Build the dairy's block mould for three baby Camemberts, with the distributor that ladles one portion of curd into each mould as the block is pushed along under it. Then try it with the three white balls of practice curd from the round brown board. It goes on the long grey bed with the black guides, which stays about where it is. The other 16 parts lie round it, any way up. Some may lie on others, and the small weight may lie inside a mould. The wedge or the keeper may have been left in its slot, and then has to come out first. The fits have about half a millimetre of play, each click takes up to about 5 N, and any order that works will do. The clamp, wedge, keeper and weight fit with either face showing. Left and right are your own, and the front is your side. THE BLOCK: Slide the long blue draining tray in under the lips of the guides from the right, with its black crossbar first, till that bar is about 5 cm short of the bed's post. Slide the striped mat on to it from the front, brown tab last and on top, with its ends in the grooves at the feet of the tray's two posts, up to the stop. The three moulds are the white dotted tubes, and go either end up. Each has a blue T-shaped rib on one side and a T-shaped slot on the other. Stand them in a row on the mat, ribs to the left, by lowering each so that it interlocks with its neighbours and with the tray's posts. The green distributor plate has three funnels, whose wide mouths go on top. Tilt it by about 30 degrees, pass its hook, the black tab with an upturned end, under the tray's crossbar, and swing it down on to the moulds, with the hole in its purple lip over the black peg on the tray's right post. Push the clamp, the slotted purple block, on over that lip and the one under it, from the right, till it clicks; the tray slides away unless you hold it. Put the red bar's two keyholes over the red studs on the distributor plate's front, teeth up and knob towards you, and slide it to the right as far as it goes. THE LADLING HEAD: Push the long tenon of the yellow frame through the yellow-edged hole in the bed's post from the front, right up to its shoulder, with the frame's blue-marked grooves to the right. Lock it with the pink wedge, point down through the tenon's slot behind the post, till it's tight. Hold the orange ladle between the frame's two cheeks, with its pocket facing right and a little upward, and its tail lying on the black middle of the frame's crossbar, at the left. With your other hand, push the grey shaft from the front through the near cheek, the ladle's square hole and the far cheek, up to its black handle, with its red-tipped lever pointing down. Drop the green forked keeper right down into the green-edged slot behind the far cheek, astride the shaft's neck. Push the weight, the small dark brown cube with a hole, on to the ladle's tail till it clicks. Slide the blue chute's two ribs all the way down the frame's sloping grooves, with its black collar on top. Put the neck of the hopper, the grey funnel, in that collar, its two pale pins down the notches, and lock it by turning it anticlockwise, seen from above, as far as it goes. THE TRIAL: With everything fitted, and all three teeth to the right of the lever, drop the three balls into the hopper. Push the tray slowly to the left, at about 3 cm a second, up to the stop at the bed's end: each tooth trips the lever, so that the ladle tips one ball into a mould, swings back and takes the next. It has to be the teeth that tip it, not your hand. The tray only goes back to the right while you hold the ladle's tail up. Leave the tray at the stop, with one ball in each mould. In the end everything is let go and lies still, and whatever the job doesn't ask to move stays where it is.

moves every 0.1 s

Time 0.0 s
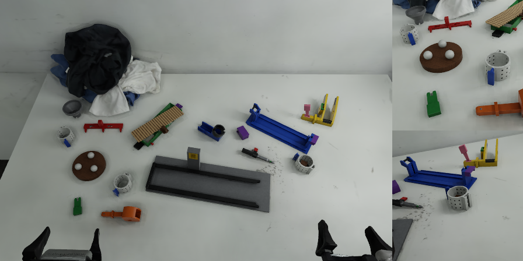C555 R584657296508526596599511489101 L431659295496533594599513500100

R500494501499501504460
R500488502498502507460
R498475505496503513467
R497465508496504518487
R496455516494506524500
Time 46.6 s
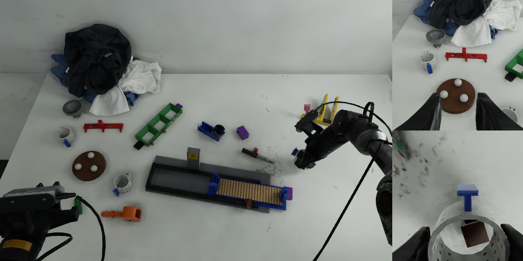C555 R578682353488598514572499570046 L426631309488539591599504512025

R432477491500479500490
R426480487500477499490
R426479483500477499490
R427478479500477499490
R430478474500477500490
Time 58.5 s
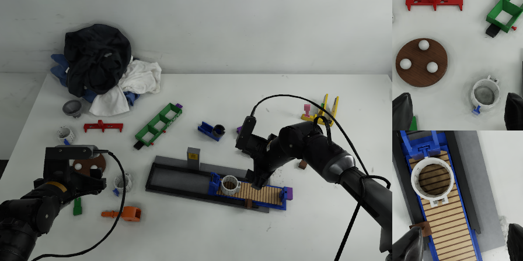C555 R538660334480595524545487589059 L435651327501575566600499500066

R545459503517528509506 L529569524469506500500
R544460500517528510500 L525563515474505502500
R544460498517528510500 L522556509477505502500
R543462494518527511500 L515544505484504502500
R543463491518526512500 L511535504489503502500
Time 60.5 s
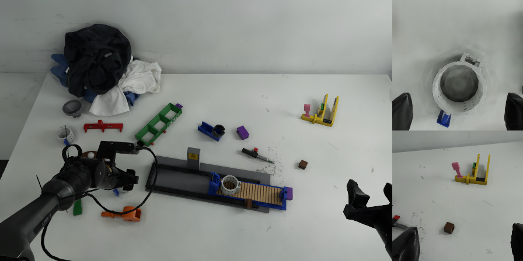C555 R587629308512542590599499487063 L445679334503593535600500492066

R500501502
R500501502
R500500502
R500500502
hold
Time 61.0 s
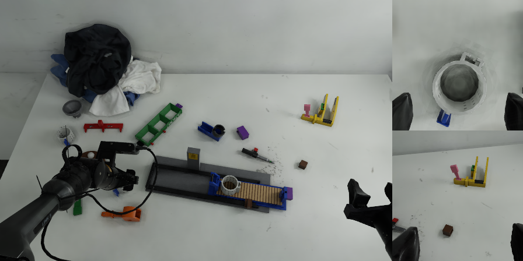C555 R588629308513541590599499486063 L445679334503594535600500492066

hold
hold
hold
L499505501
L497510501499499500500
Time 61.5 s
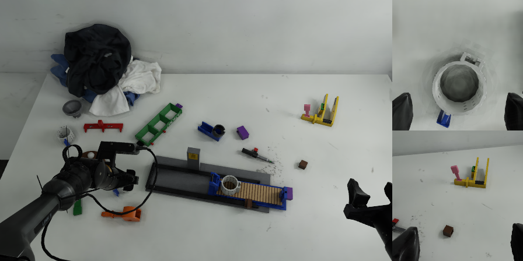C555 R587629308513541591599499487063 L445680334503594535600500492066

L498515503
L498517505
L499517507
L499517508
L499514507
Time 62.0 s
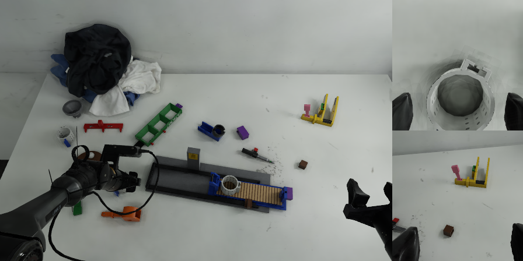C555 R587629308512541590599499487063 L445687336502594534600500492066

L499510505
L498506503
L498503502
L498501501
hold
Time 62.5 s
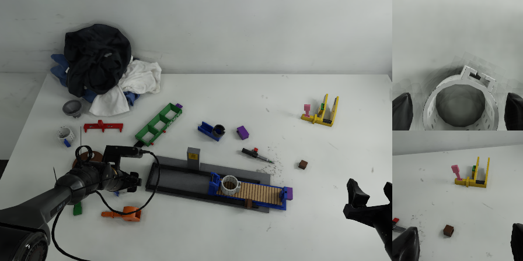C555 R587629308512541590599499487063 L445689337502594534600500492066

L498500500500500500469
L498500500500500500469
L499500500500500500482
L500500500500500500490
L500500500500500500490
L500500500500500500490
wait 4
L499492500
L499484499
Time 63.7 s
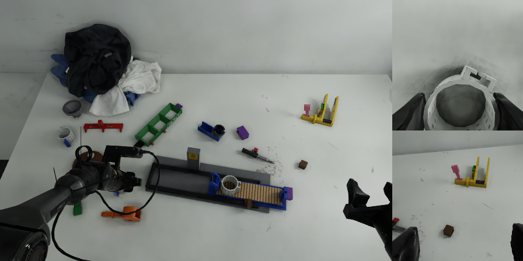C555 R587629308512541590599499487063 L445689337502594534600501492046

L499474499
L499465500
L510457501501504500490
L520455499501509500490
L542457500501518501490
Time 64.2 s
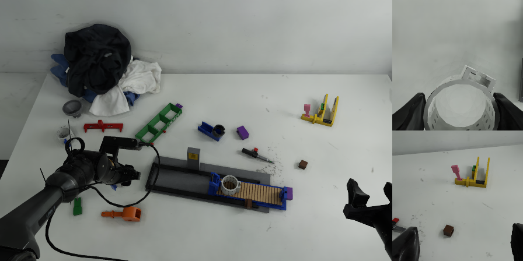C555 R587629308512541590599499487063 L448677337503594534599501487046

L562461502501527501490
L577468504500532500490
L582474505498533500490
L583483501497533501490
L583487496496533502490
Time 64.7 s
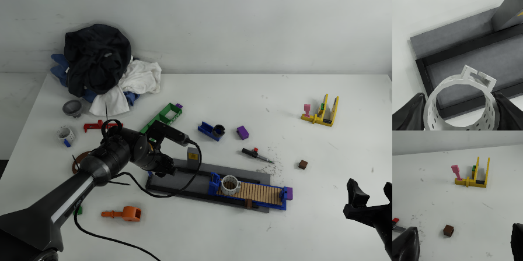C555 R587629308512541590599499487063 L478666340517594529585502447046

L583489488497533501490
L583490483497533501490
L582492477497532501490
L581493473497532501490
L579496474498530500490
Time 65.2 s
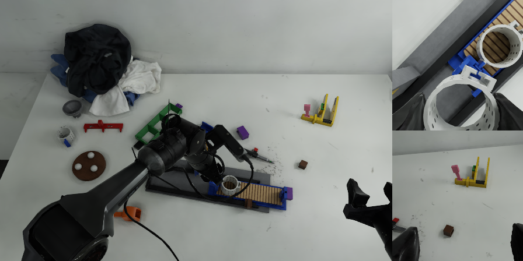C555 R587629308512541590599499487063 L512665335526595517553500415046

L578497476500529499490
L569498482501524497490
L560499487502519497490
L545502493502513496490
L534506495502509497490
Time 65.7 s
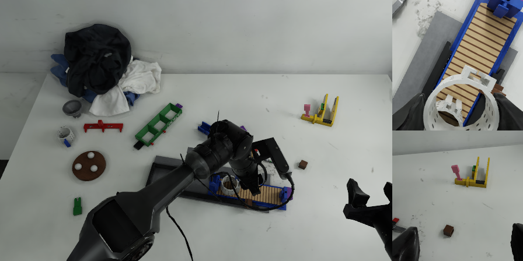C555 R587629308512541590599499487063 L536667330533594511527501404046

L520511496501506498490
L512513497501503498490
L508511498
L506510498
L505505497
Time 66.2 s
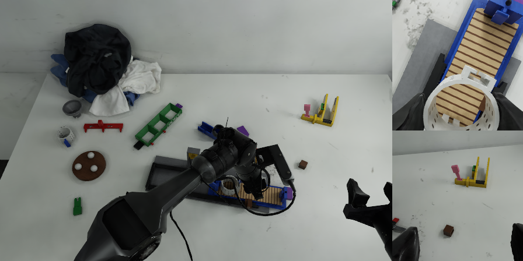C555 R587629308512541590599499487063 L539673330534593510524502403046

L504501496
L504498496
L504496496
L504495496
L504495496
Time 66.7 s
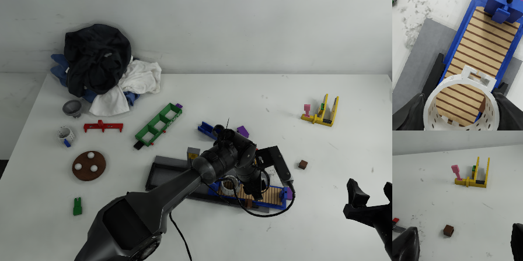C555 R587629308512541590599499487063 L539674330535593510524502403046

L504496497
L503496497
L502496499
L501496500
L500497501
L500497501
L500497501
L500497501
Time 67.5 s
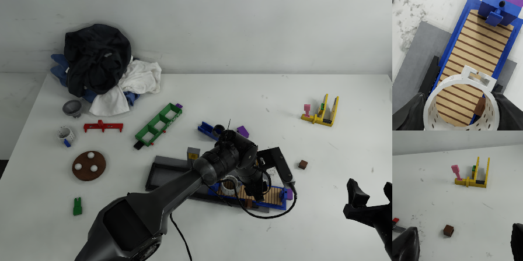C555 R587629308512541590599499487063 L540674329535593510523501403046

L500498501
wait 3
L497500502499499501490
L495501503498499502490
L492503503498498503490
L493507502498499503490
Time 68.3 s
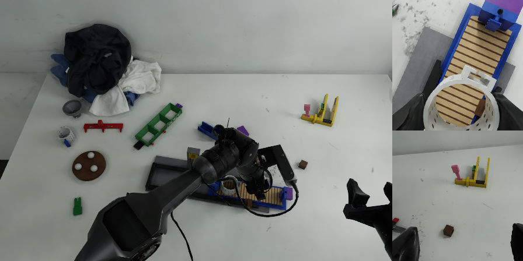C555 R587629308512541590599499487063 L541672330536593510523502403046

L494510501498499503490
L494511502498499503490
L495512501498499503490
L495511501498499503490
L495511501498499502490
L495511501498499502490
L495511501498499502490
L495511501498499502490
L496509501
L497507500
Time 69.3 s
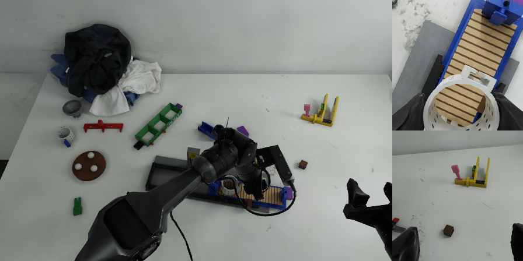C555 R587629308512541590599499487063 L540674330535593509524501403046

L499504500
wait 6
L499498500
hold
L500498500
L500499499
L500499498500499500490
L500500498
L501502498
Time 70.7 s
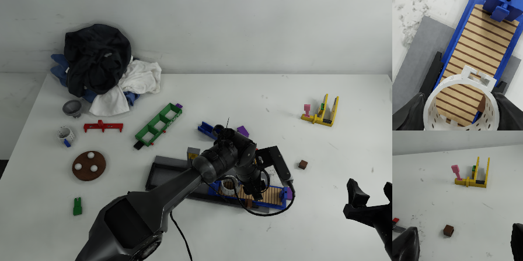C555 R587629308512541590599499487063 L539675330534594509524500403046

L500503499
L501503500
L501503500
L502503501
L502504501
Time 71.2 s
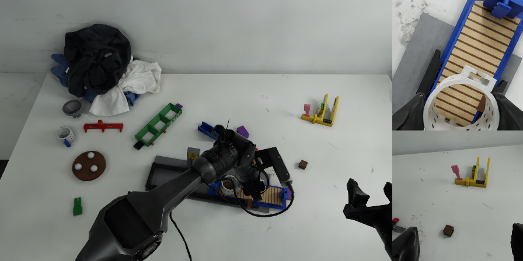C555 R587629308512541590599499487063 L539676330533594508525500403046

L501504501
L501506500
L501509500
L501508500
L501509500
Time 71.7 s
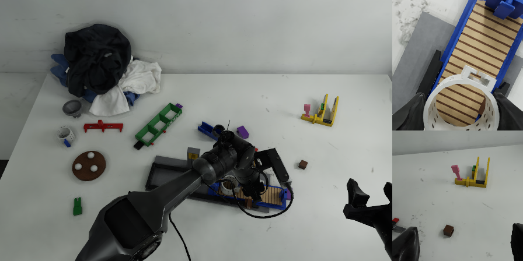C555 R587629308512541590599499487063 L539678330534594509525500403046

L501510500
L501510500
L501511500
L501512500
L501511500
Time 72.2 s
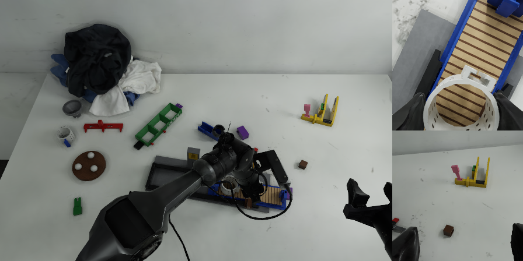C555 R587629308512541590599499487063 L539680330534594509526500403046

L501511500
L501512499
L501511499
L501510500
L501508500
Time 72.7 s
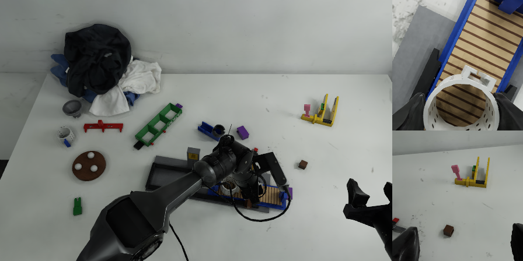C555 R587629308512541590599499487063 L539682330534594509526500403046

L501507500
L501507500
L501507499
L501507499
L501507500
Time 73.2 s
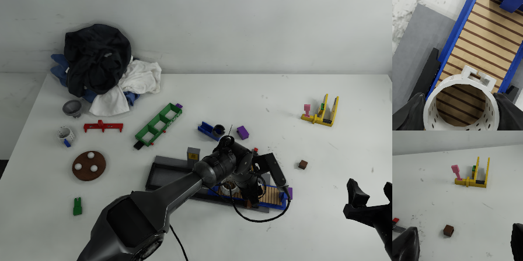C555 R587629308512541590599499487063 L539683330534594509526500403046

L501506500
L501505500
L501504500
L501504499
L501504499
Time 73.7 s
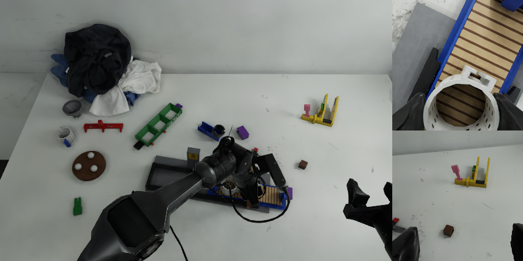C555 R587629308512541590599499487063 L539684330534594509526500403046

L501502499
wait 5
L500500500
L500498500
L500498500
hold
L500498500500500500514
L500498500500500500513
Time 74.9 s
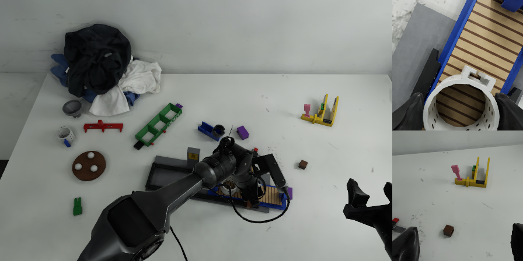C555 R587629308512541590599499487063 L539684330534594509526500403053

L500498500500500500509
L499498501
L499498501
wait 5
L496492500
L492484499
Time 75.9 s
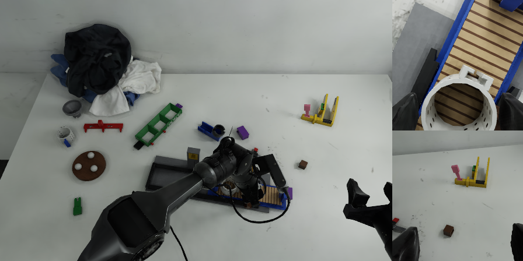C555 R587629308512541590599499487063 L539684330534594509525500403058

L488472501500499500500
L486462503501498499500
L479460526504489497500
L474460547507481495500
L461469561507473495500
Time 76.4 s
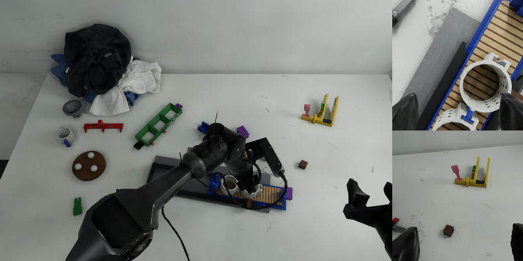C555 R587629308512541590599499487063 L533671337535592516536502407058

L451478565505469497500
L443486563504467497509
L439490560504466498509
L435494554503466498505
L432496549503467498500
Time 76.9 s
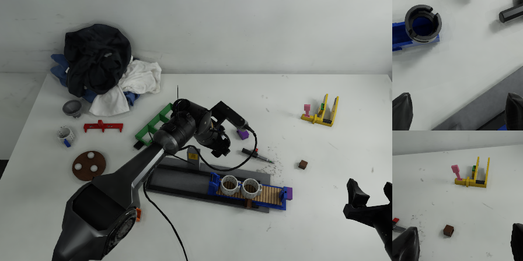C555 R587629308512541590599499487063 L510668361524591533573505431066

L429497544503467498500
L427498541503467498500
L425499537503467498500
L422499534503467498500
L420500529503468498500
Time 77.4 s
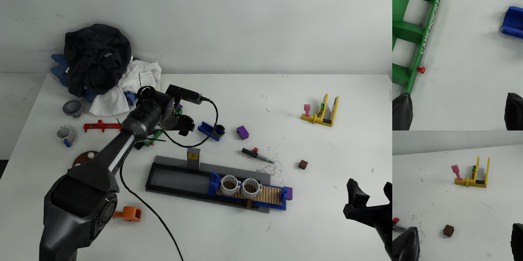C555 R587629308512541590599499487063 L480670376508591541595505470066

L420500525504468498500
L419501519504468498500
L419501516504468498500
L418501511505468499500
L417501508505468499500
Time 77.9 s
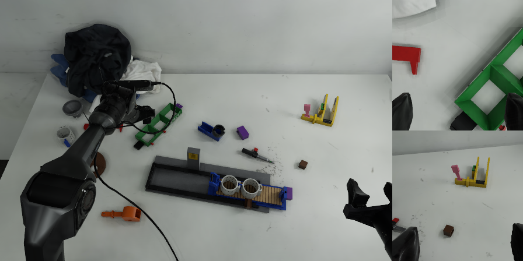C555 R587629308512541590599499487063 L447672382490590542599505515066

L417502503505469499500
L417503500505469499500
L417504495506469499500
L417504492506469499500
L424504489506472500500
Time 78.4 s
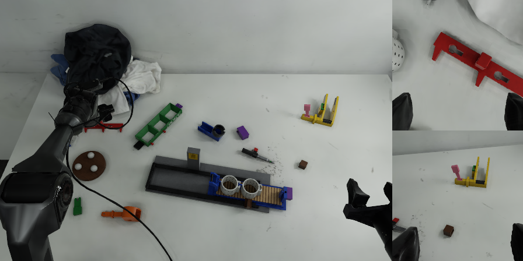C555 R587629308512541590599499487063 L414675380472588538583503555066

L431503487506474500500
L447504490505481500500
L460504493504486500500
L475505499503492501500
L484509502502495501500
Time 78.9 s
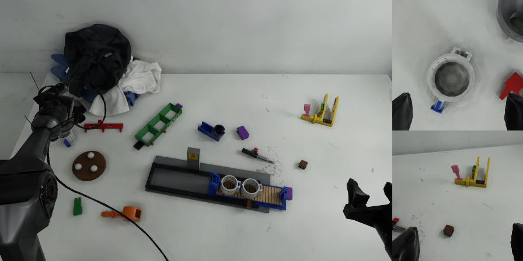C555 R587629308512541590599499487063 L396676377463587534568500573066

L491509503
L494506503
L495502502
L496500503
L496500503
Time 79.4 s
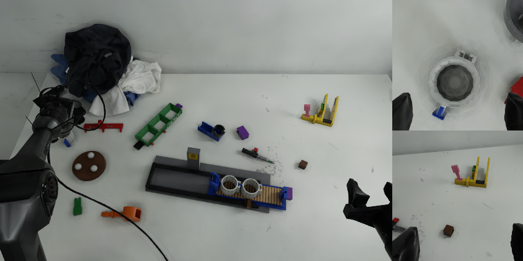C555 R587629308512541590599499487063 L395678377463587533567500574066

L497500501
L498501500
hold
hold
L500502499
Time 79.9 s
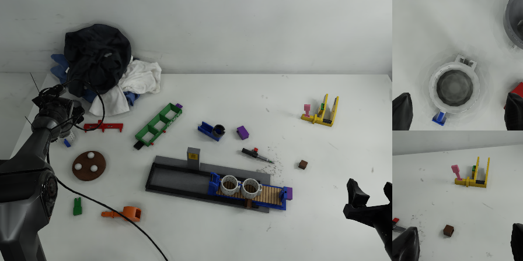C555 R587629308512541590599499487063 L394678378462586535567499574066

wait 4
L499503499
L498505499
L497507499
L497508499
L497508500
L497508500500499499500
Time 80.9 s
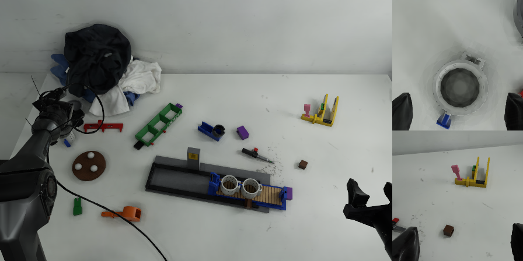C555 R587629308512541590599499487063 L393681377462586534567500574066

L497509502
L496509504
L496509506
L496508508
L495507509
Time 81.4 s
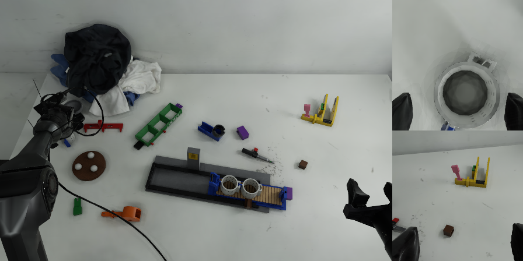C555 R587629308512541590599499487063 L391686377463587532566501575066

L495506509
L496505508
L497503507
L498500507
L499498506
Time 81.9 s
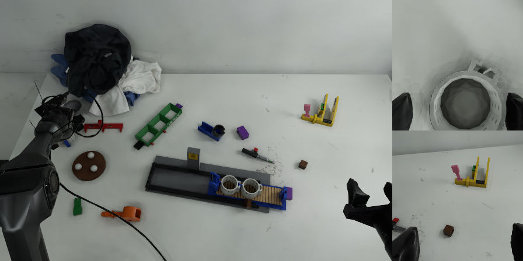C555 R587629308512541590599499487063 L390690379463587532566501575066

L499496505
L500495504
L500495504502501501469
L499495504502501501469
L500496504502501500482
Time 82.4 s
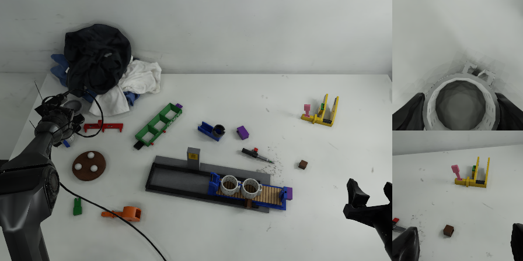C555 R587629308512541590599499487063 L390690379463587533567500575046

L500497502501500500490
L500497502501500500490
L500498501500500500490
hold
hold
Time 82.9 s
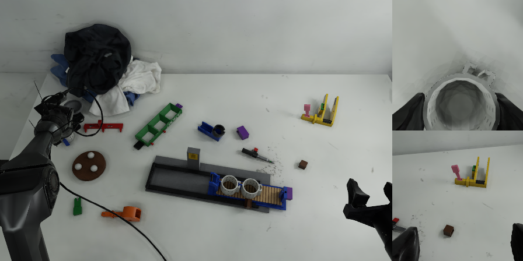C555 R587629308512541590599499487063 L390689380463586534567499575046

hold
hold
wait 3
L500493498
L500484498
L505473500500502500490
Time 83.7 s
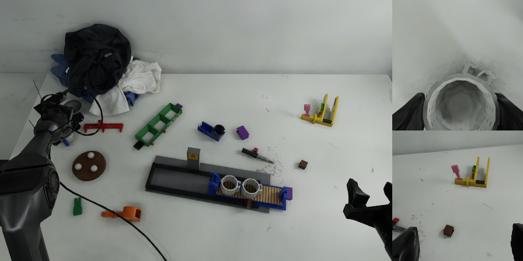C555 R587629308512541590599499487063 L390689380463587533566500575046

L510463503501503500490
L533466511501511500490
L554475518500518500490
L574484521499525500490
L584489521499528500490
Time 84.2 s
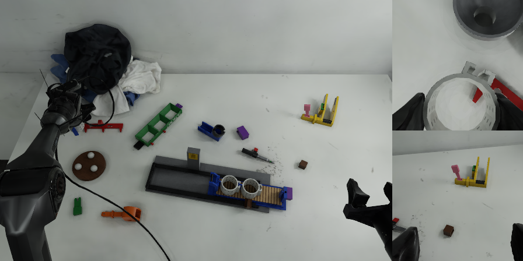C555 R587629308512541590599499487063 L405679385470587538579501561046

L585490516499528499490
L584490513500527499490
L582490508500527500490
L583489505500527500490
L584489501500528500490
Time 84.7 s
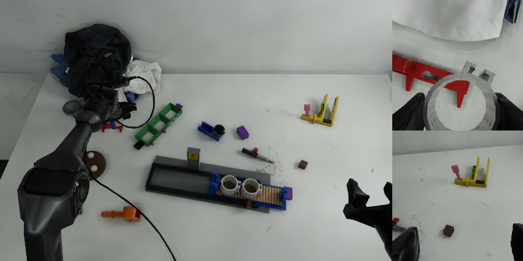C555 R587629308512541590599499487063 L438676389487588545596501527046

L584489498500528500490
L584492492500528500490
L583493489501528500490
L582495484501528500490
L582493481501528500490
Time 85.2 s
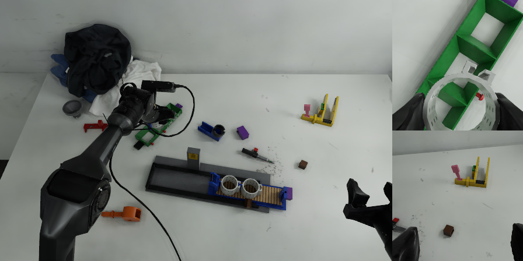C555 R587629308512541590599499487063 L467675386503589546600501493046

L581491478501527500490
L581491475501527499490
L579494469501528499490
L577497465501528500490
L575498461501528500490
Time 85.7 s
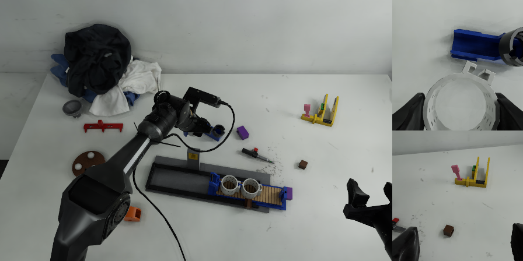C555 R587629308512541590599499487063 L498672376521588542590500456046

L574497458501528500490
L571498454501528499490
L569499451501528499490
L566500448501527499490
L564499445501527499490
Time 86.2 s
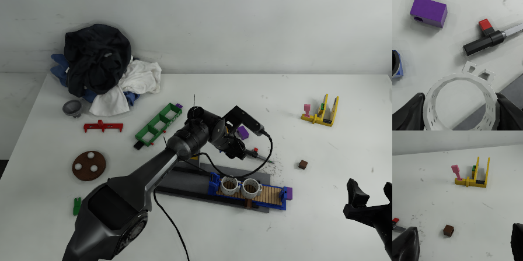C555 R587629308512541590599499487063 L528671356537587531564500423046

L561499441501528499490
L559500439500528499490
L551500442500525499490
L544501445500523499490
L533503458501517499490
